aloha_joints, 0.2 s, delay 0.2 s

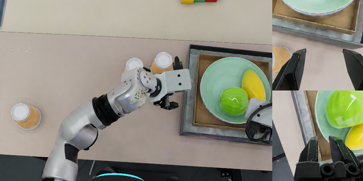R joints -27 -90 10 20 24 0 87, 257 -304 134, 20 36 -91, 96 -27 10, 16. L joints -87 11 -45 24 -17 67 -55, 319 -108 118, 9 -59 -80, -99 -15 0, 52. Camera 76 -23 911, 30 2 -95, 6 -100 0
[-1.520, 0.192, -0.787, 0.417, -0.302, 1.166, -0.956, 0.64, -0.472, -1.562, 0.173, 0.357, 0.415, -0.008, 1.518, 0.20]

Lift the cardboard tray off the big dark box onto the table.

[-1.603, 0.001, -0.846, 0.591, -0.298, 1.121, -0.978, 0.54, -0.757, -1.524, 0.490, 0.542, 0.303, -0.184, 1.604, 0.19]
